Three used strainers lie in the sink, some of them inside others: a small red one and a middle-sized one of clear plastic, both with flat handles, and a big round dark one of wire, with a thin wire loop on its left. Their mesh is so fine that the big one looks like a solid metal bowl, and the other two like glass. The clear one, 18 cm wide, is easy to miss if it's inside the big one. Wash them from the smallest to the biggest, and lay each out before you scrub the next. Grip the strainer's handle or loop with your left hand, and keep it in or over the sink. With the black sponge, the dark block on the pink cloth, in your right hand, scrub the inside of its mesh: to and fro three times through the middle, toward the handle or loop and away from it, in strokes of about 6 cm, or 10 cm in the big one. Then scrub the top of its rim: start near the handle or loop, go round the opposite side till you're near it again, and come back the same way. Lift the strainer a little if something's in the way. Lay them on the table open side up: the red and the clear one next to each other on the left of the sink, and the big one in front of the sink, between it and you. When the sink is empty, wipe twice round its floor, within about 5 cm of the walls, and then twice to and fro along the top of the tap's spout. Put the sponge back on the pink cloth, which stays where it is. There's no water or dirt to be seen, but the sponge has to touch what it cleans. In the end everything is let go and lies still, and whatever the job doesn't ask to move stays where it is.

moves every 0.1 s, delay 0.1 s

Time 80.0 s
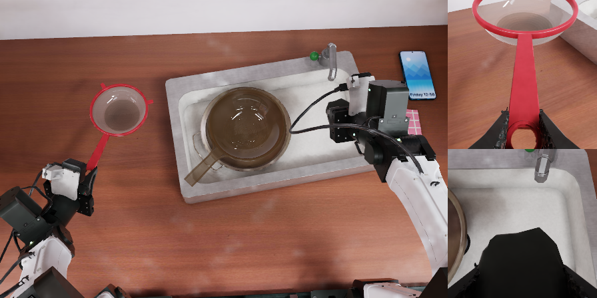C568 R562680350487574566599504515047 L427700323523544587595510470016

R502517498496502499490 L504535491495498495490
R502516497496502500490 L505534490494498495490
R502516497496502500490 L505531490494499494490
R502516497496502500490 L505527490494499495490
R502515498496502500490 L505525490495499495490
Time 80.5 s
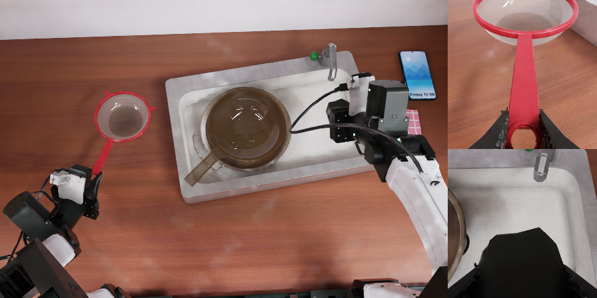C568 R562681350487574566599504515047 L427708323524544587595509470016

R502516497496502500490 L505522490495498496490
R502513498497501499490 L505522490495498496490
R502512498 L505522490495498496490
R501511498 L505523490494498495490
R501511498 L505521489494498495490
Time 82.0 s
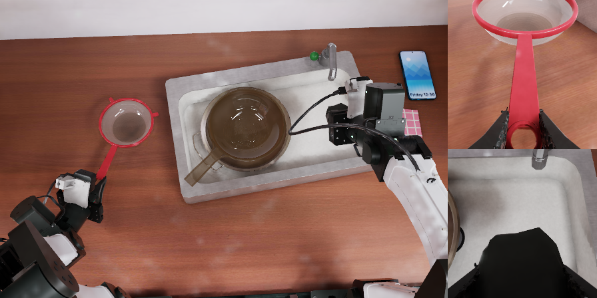C568 R563684349488576564599504514047 L427713322524544586595507470016

L502509494496499497490
L502509494496499497490
L502508494497499498490
L501508495497499498490
L501508495497499498490
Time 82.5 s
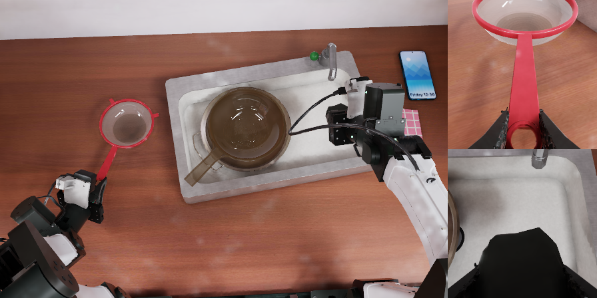C568 R563685349488576564599504513047 L428714322525545586595506470016

L501508495497499498490
L501508495497499498490
L501508495497499498490
L502506495
L502505496
L501503497
L501503498
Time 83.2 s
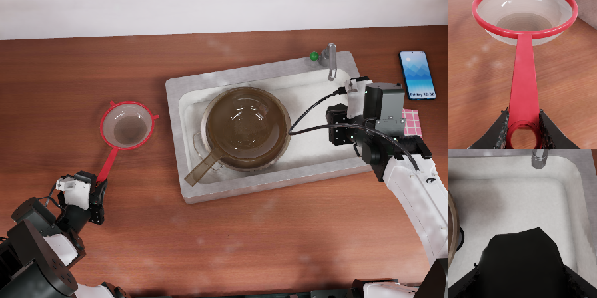C568 R563685349488576564599504513047 L428715321525546585595504470016

L501503498
L501502498
L501502498
L501502498
L501502498
L501502498
L501502498
L500502498
hold
L500501500500499500514
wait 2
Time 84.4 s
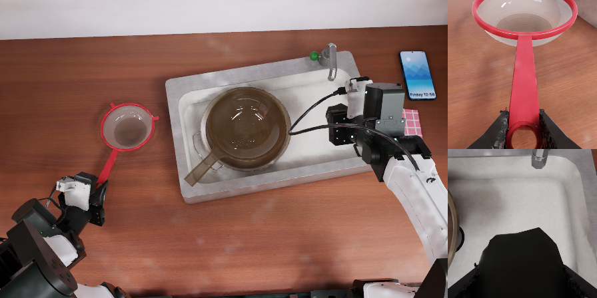C568 R563685349488576564599504513047 L428716320525546585595504470022

L500501500499500500491
L500501500499500500491
L500501500500500500495
hold
hold
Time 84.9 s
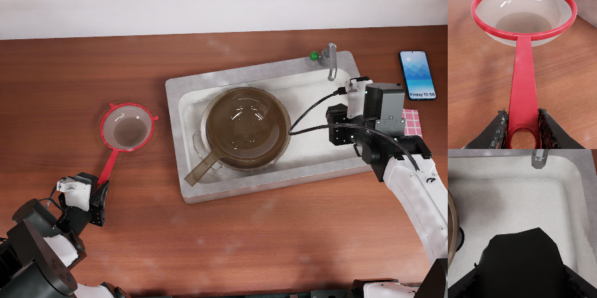C568 R563685349488576564599504513047 L428716320525547585595503470020

hold
L500500501500500501517
L500500500500500501517
L500500500500500500508
hold
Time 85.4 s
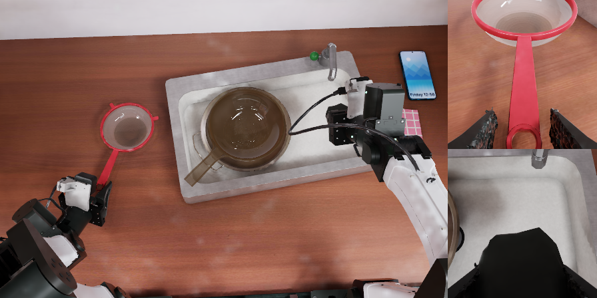C568 R563685349488576564599504513047 L428716320525546585595503470036

hold
hold
L500493500500500500512
L499486499500500501512
L497467497501500502509
L493450497503500504500
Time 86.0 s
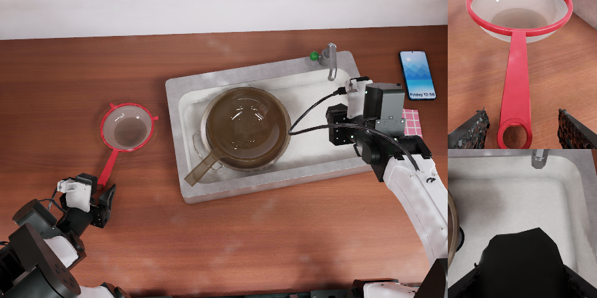C568 R563685349488576564599504513047 L430716318526549583596498471048

L497437501506502507500
L504433503507505508500
L523441506505508508500
L537448510504511508500
L542460512501510507500
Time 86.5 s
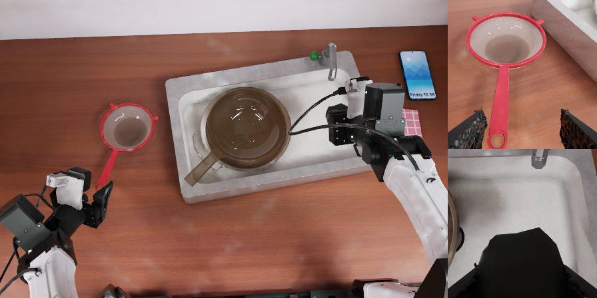C568 R563685349488576564599504513047 L435697316529550581594499466050

L538470511499507505500
L535476511498505504500
L520482509499501503500
L521484509499501503500
L528486509498502503500
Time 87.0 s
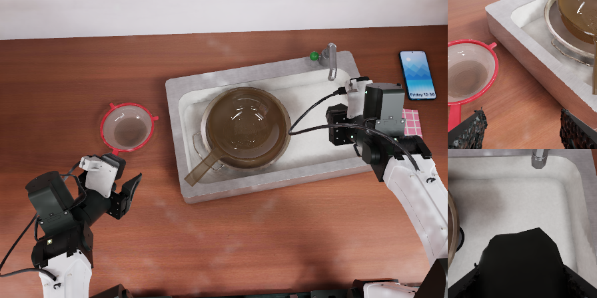C568 R563685349488576564599504513047 L452690318538554575588503453050

L537484510498505503500
L523484509500502503500
L523486510499501503500
L529489510498502503500
L537488511498504502500
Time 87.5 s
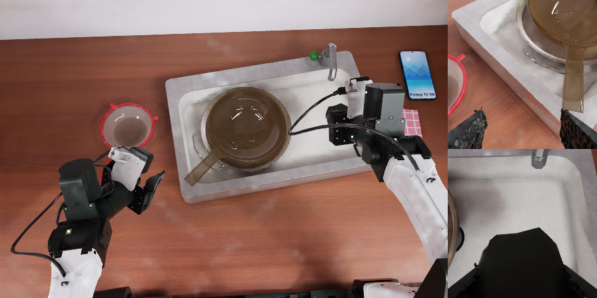C568 R563685349488576564599504513047 L466688320543559568583503445050

L524488511
L525489512500501502500
L529489513501503502500
L533489513501504502500
L523489511
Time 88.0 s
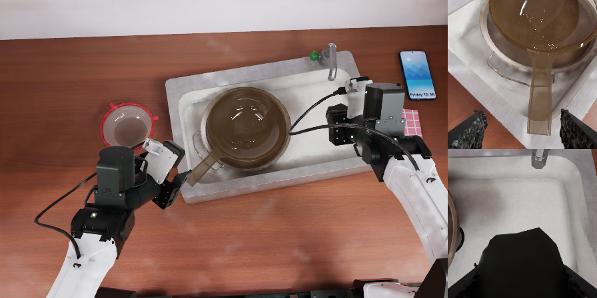C568 R563685349488576564599504513047 L481690321548564560577502436050

L517493510502500501500
L514496510502500501500
L513499509
L512497509502500500500
L510497507
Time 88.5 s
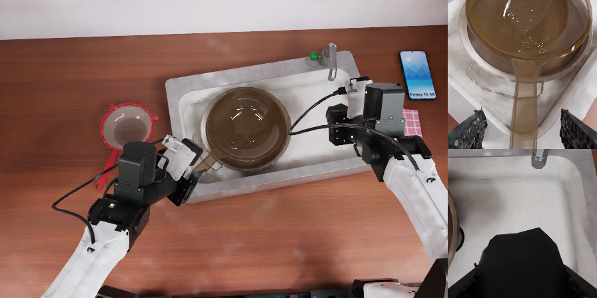C568 R563685349488576564599504513047 L486693323549565558575502434050

L507496505
L505497504
L503500504
L503503503
L502507500
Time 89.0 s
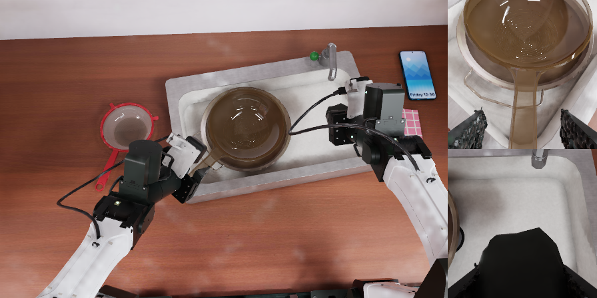C568 R563685349488576564599504513047 L488693325549564559575503434050

L502507499
L502505499
L502502499
L502501499
L502500499
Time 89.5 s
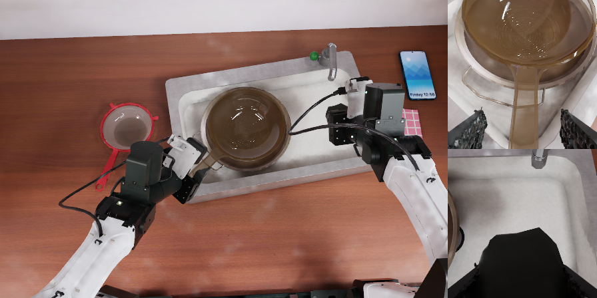C568 R563685349488576564599504513047 L488695325549564559576503434050

L502500499
L502500499
L502500499
L502500499
L502500499
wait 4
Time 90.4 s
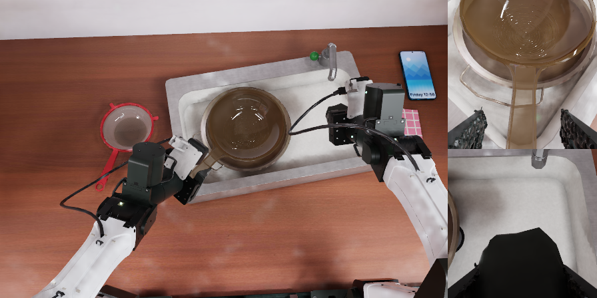C568 R563685349488576564599504513047 L488695324548565559576503435050

hold
L500503501500501500500
L501508501
L501518501500502500500
L501526500499503501500
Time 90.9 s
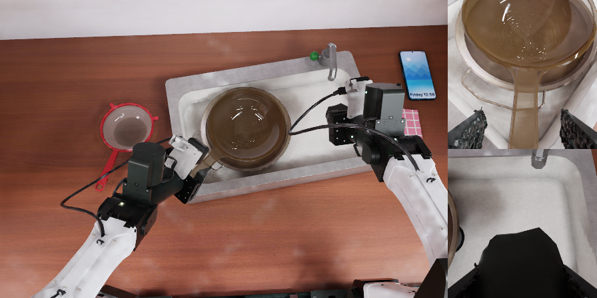C568 R563685349488576564599504513047 L489696325549563560576504435050

L500524499498503501500
L501520499498503501500
L502516500499504500500
L502515499499504501500
L501512498499504501500
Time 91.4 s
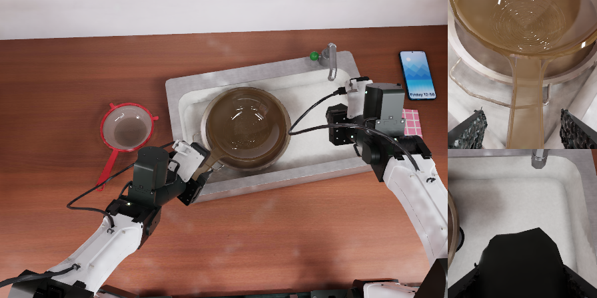C568 R563685349488576564599504513047 L489704326549564559575503434050

L501509499500503501500
L502509499
L502511499
L501510499
L500510499
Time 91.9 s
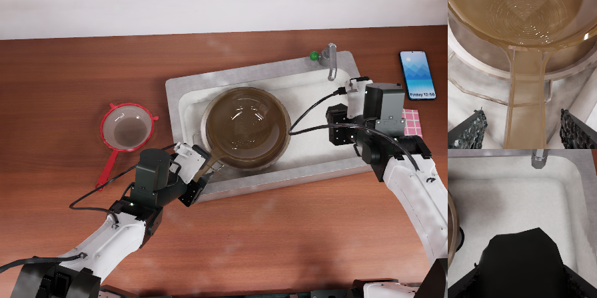C568 R563685349488576564599504513047 L490707326549564559575503434050

L500509500
L500508499
L500505499
L500503499
L500503500
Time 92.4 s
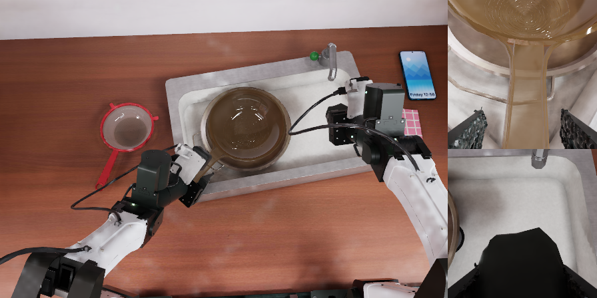C568 R563685349488576564599504513047 L490709326549564559575503434050

L500503500
L500503499
L500502499
L500502500
L500502500
L500502500
L500502500
L500502500
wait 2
L501500500500501499460
L501500500500501499460
L501499500500500500471
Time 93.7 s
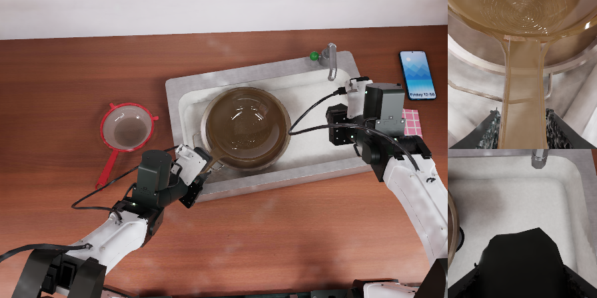C568 R563685349488576564599504513047 L490710326550565557573503432027

L501499500500500500478
L500499500500500500477
L499499501500500500477
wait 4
R495499500498501501490
R489499500497502502490
R476498502493505504490
R464492506491507506490
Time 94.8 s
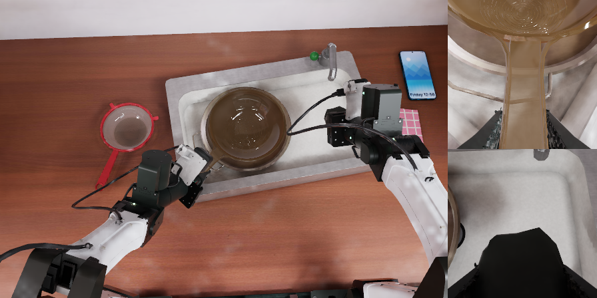C568 R562687348488579560599505512047 L490710326550565557573504432024

R472487510495507505490
R472484511496510506490
R468486509493511506490
R462486510493510506490
R460487510492511507490
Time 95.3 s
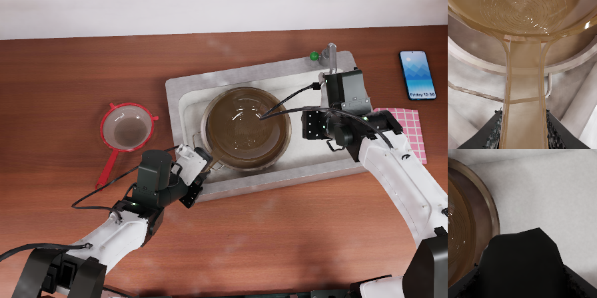C568 R548687349487587548599512505047 L490710326550565557573503432024

R459487510491512507490
R460487510492512507490
R459488510492512508490
R458489509492512508490
R461490509493511508490
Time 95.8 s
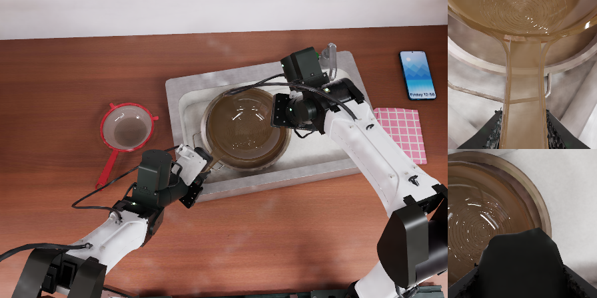C568 R533686352486593535598518491047 L490710326551565557573503432024

R462501510493510508490
R464510512492509508490
R472523513494507506490
R481530512496504505490
R488522510499502504490
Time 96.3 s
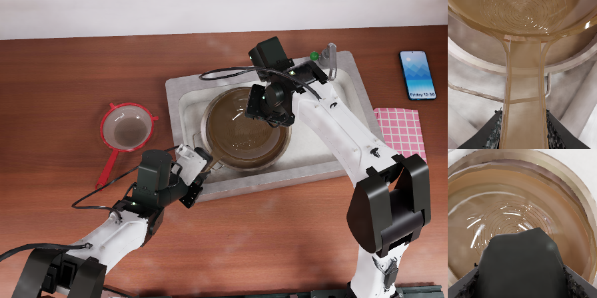C568 R521692357484595527595522478047 L490710326551565557573503432024

R493522505
R497524502
R500527500497500500490
R501523499497500500490
R500519499
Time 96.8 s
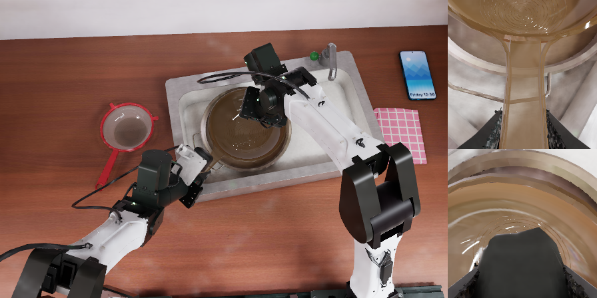C568 R519700360483594528594524478047 L490710326551565557573503432024

R500516499
R500516499
R501516498
R501515499
R502514499
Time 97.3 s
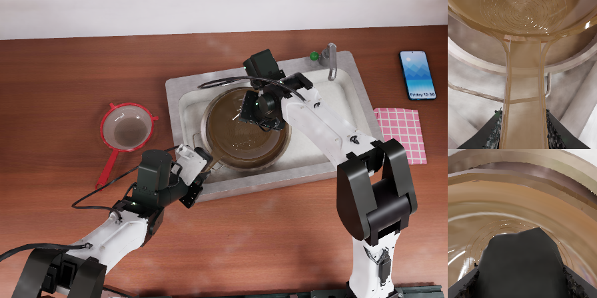C568 R519704361483594528594524478047 L490710326551565557573503432024

R502514499
R502512499
R503509498
R503508498
R503508499
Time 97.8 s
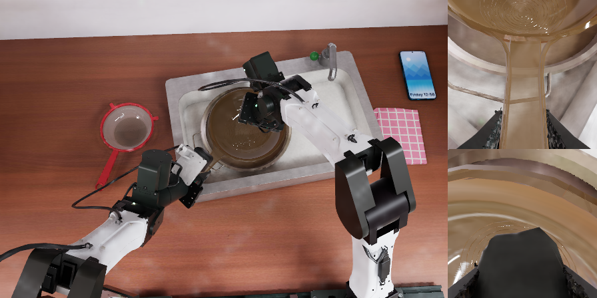C568 R519706361482594528594525478047 L490710326551565557573503432024

R503508499
R503508499
R502508499
R503508499
R503508499
R503508499
R503507499
R503508499
R502507499
R502507499
R503507499
R503507499
R503507499
R503507499
R502507499
R502507499
R502507499
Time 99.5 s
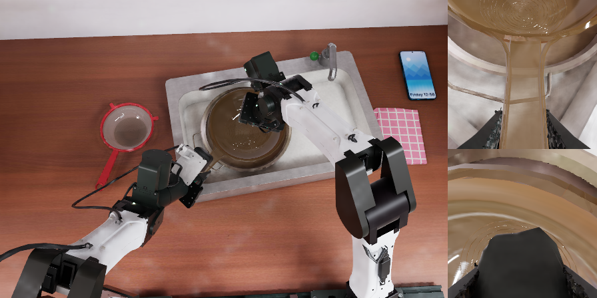C568 R519707361481594527594525478047 L490710326551565557573503432024

R502507499
R502507499
R498505494
R493503489
R483506479
R476508470
R477505471
R475494474
R471490470501503501490
R472489470
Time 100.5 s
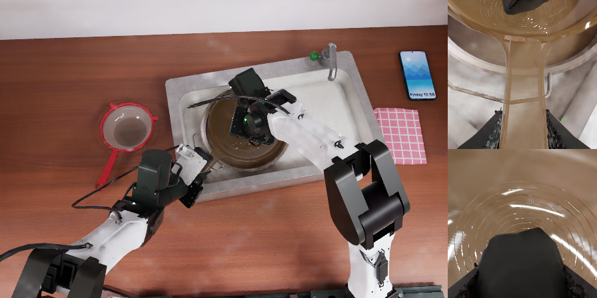C568 R513712353485595526595522477047 L490710326551565557573503432024

R477487477500501503490
R484486484500501504490
R496487496500500504490
R506488508501499504490
R506488508501499504490
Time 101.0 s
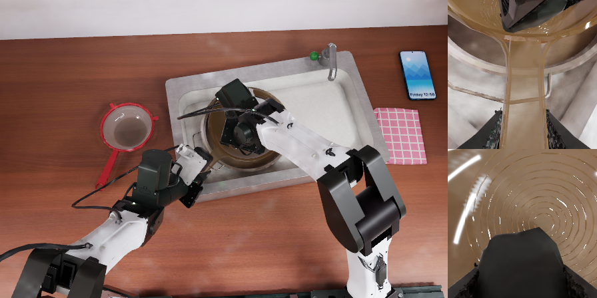C568 R509712349485595526595521476047 L490710326551565557573503432024

R513486516501498503490
R522485526
R523484528503500500490
R523479531504500499490
R519474529503498500490
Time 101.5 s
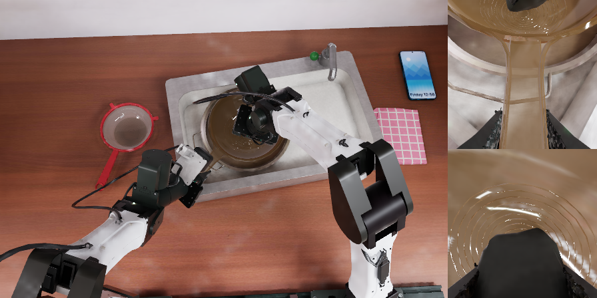C568 R516711355482595524594524475047 L490710326551565557573503432024

R516472529504498500490
R516472527506499499490
R514474524506500498490
R502487509506501498490
R491498498506501498490
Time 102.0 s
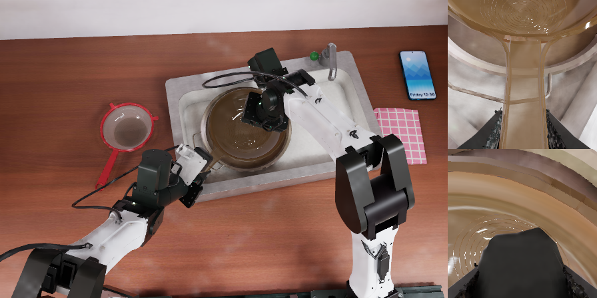C568 R520707360480596521594525477047 L490710326551565557573503432024

R487503492505502498490
R482505482503502498490
R473507472
R473504473
R473494473
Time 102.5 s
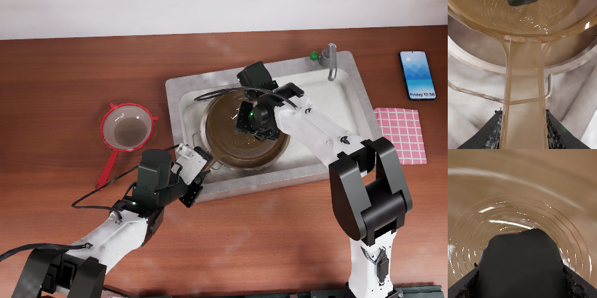C568 R515711356482595525595523478047 L490709326550565557573504432024

R470490469
R471489470
R476487476
R483486483501501503490
R496487497501500503490
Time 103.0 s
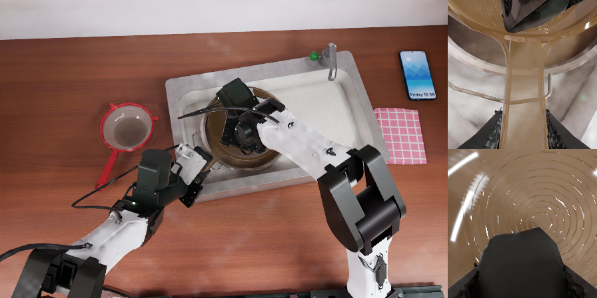C568 R509712349485596526595521476047 L490709326550565557573504432024

R507488509501499503490
R506488509501499504490
R512486517501499503490
R522484527
R523484529503500500490
